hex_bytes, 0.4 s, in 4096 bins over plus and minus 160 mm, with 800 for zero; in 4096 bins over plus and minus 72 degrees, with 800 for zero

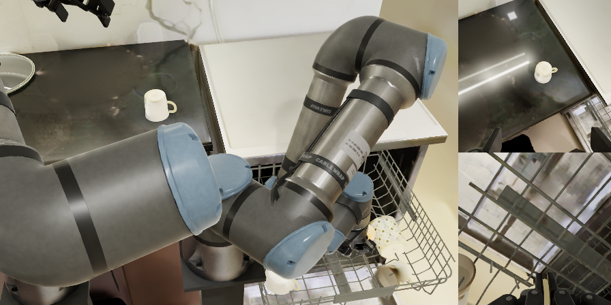R 335 1077 807, 16 97 18, -73 -1 69, 8. L -276 432 864, 14 88 46, 96 -1 -28, 88. Camera 805, 0 67 74, 100 0 0

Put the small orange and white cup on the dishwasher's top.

6D48A23107AE93086BFFE800800800800800800000
